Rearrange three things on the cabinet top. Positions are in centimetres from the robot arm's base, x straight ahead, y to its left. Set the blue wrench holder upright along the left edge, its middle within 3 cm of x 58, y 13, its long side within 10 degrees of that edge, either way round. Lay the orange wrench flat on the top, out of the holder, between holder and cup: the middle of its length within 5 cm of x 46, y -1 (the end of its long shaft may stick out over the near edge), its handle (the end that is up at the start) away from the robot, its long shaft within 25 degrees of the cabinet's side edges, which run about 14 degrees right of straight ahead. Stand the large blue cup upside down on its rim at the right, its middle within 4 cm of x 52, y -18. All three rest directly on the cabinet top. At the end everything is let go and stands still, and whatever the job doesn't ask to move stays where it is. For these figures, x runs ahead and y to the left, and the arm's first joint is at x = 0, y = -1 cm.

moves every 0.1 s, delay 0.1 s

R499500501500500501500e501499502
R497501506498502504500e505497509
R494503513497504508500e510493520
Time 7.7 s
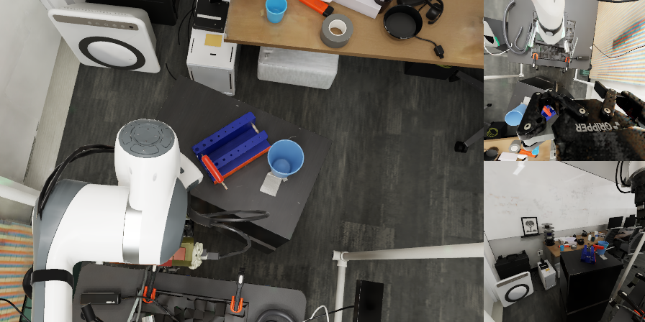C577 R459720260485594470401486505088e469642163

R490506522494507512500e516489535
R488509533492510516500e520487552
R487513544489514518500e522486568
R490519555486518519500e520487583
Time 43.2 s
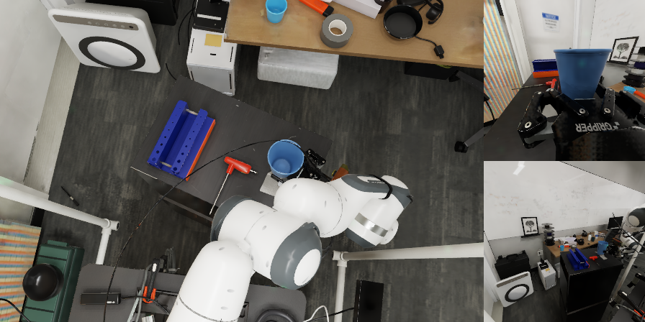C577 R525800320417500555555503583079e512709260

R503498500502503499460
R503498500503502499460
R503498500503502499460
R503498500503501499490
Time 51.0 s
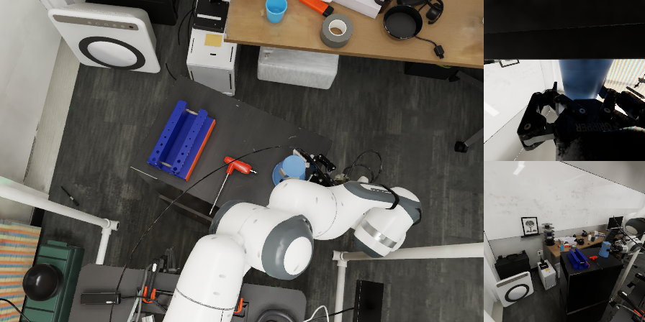C577 R531796316418492556444495417088e511718262

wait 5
R508498495500501499500
R515497489500501498500
R523496483500501496500
R526495480500501496500
R525496480500500497500
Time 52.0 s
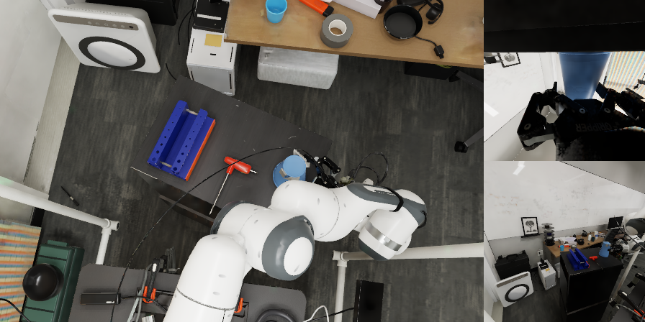C577 R535796314418495557443496418088e512718261

R520498482500499497500e509507494
R513500486e506508496
R509502489500497498500
R507503493
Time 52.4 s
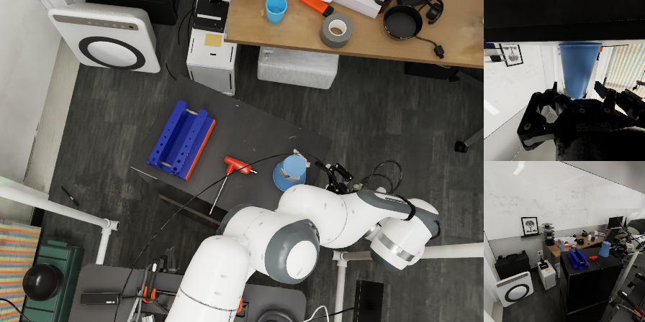C577 R542794309419498559441498419088e514718260

R508503494500498498500
R509502494
R510501493
R511501492
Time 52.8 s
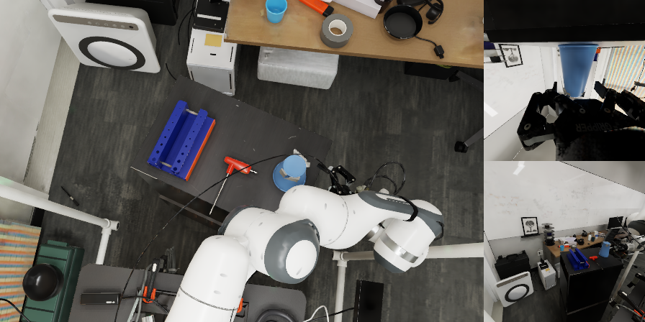C577 R543794307419499558442499419088e514719260

R509501493
R507502495e505509497
R504502496e503508498
R503503498
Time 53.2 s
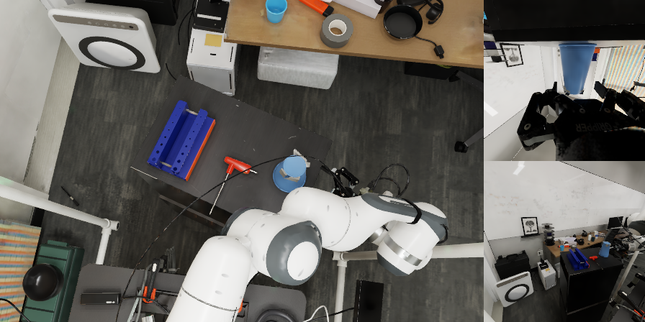C577 R545794306419500558442499419088e515719259

R502503499
R502503500
R502502500
R502501499
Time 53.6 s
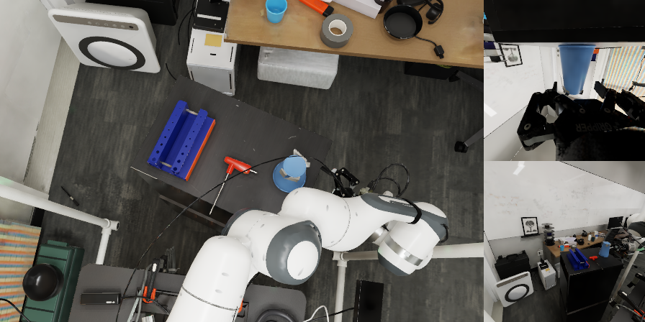C577 R545794306418500558442499418088e515721259

R502500499
R502499499
R502499500
hold
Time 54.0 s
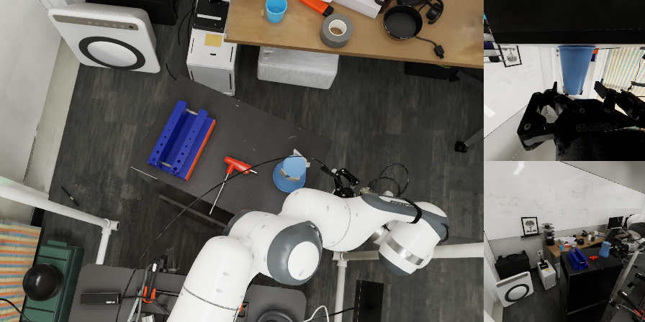C577 R546795305418499557443499418088e516721258

hold
hold
hold
hold
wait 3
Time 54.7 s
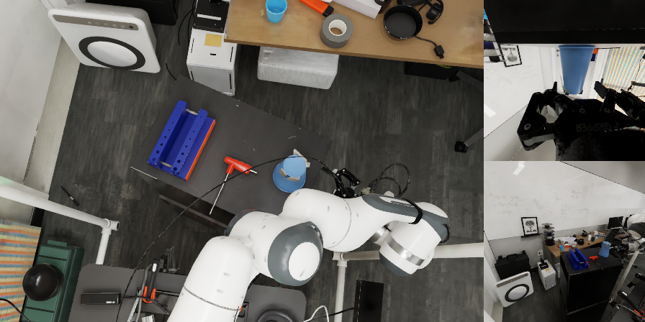C577 R546795305418499557443499418088e516721258

hold
hold
hold
hold
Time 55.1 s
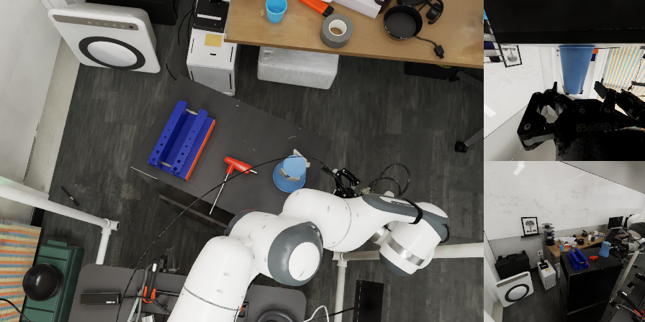C577 R546795305418499557443499418088e516721258

hold
hold
hold
hold
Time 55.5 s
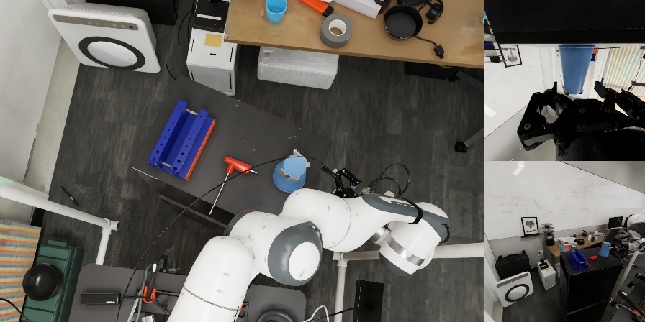C577 R546795305418499557443499418088e516721258

done
